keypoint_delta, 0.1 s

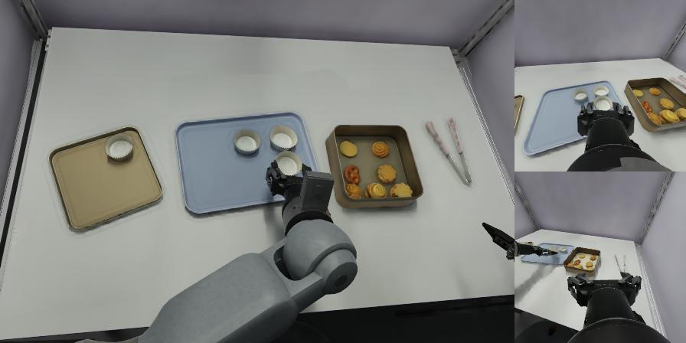R 540 547 200, -26 58 78, 94 -3 33, 102. L 167 659 329, 4 62 78, 100 0 -6, 58. Camera 718, 14 90 42, 99 -15 0

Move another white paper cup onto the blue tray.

L509508502497501498506499500
